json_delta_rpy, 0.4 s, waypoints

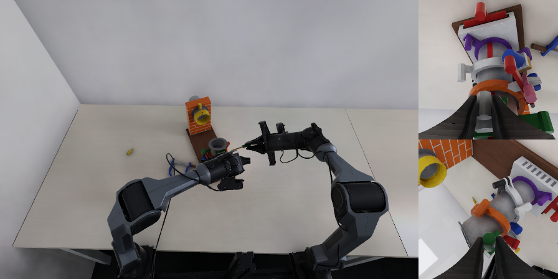R 365 -95 199, 22 81 -54, -62 -30 -72, 10. L 306 2 178, 52 5 -85, -9 100 0, 13. Camera -117 41 929, 57 2 -82, 3 -100 0

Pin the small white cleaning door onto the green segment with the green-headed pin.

{"right": {"position": {"x": -4.3, "y": 8.0, "z": -11.7}, "rotation": {"roll": 3.5, "pitch": 2.5, "yaw": -1.2}, "grip": 0.00}, "left": {"position": {"x": 0.0, "y": 0.0, "z": 0.1}, "grip": 0.00}}
